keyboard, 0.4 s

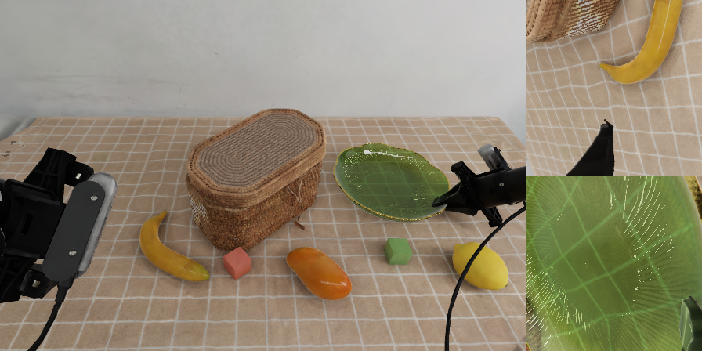R 372 489 455, -53 76 38, 62 65 -43, 7. L -207 304 236, 13 84 52, -24 53 -81, 84. Camera 516, 1 67 74, 100 -1 0

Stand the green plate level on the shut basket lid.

R> r3 x7 L> d1 f4 w8 k4 q10 l6
